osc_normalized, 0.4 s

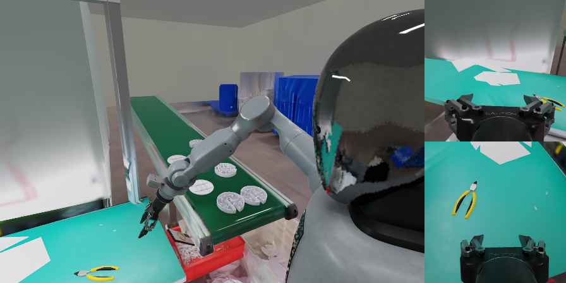R 667 -165 268, 50 27 -82, 62 -78 12, 73. L 536 315 379, 93 -27 -26, -27 -96 1, 101. Camera 107 344 860, 41 -86 -31, -90 -43 0

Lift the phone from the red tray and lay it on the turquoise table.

[-0.087, -0.332, -0.021, -0.345, 0.238, 0.113, -0.75, 0.000, 0.000, 0.000, 0.000, 0.000, 0.000, -1.00]
